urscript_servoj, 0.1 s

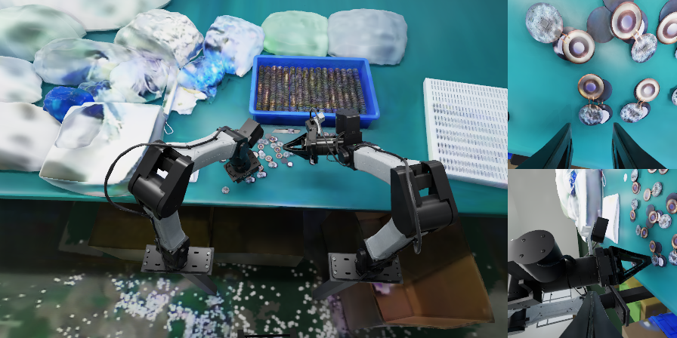R joints 15 92 48 9 -66 58, 312 -39 168, 8 97 -23, -4 -23 -97, 0. L joints -33 100 64 -44 4 -67, 275 86 39, 9 -15 -99, 54 -82 17, 35. Camera -176 34 906, 48 3 -88, 5 -100 -1
servoj([0.2548, 1.6139, 0.8346, 0.1617, -1.1574, 1.0110]) # right
rq_move(255) # right
servoj([-0.5776, 1.7463, 1.1084, -0.7756, 0.0754, -1.1677]) # left
rq_move(163) # left

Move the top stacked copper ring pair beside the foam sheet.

servoj([-0.5914, 1.7819, 1.0627, -0.6884, 0.0688, -1.1821]) # left
